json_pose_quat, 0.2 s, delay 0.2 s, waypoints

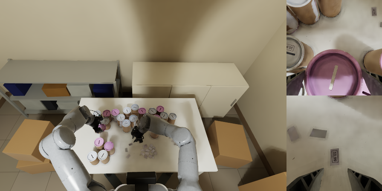R 440 45 67, -15 43 -89, 95 32 0, 29. L 491 294 177, 13 -32 -94, -93 -37 0, 70. Camera -50 16 1208, 64 -4 -77, -2 -100 3
{"right": {"position": [0.440, 0.045, 0.067], "rotation": [0.192, -0.567, -0.790, -0.136], "gripper": 0.029}, "left": {"position": [0.491, 0.294, 0.177], "rotation": [0.097, 0.815, -0.552, 0.144], "gripper": 0.070}}

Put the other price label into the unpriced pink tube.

{"right": {"position": [0.438, 0.050, 0.063], "rotation": [0.192, -0.566, -0.790, -0.136], "gripper": 0.030}, "left": {"rotation": [0.096, 0.815, -0.553, 0.145], "gripper": 0.055}}
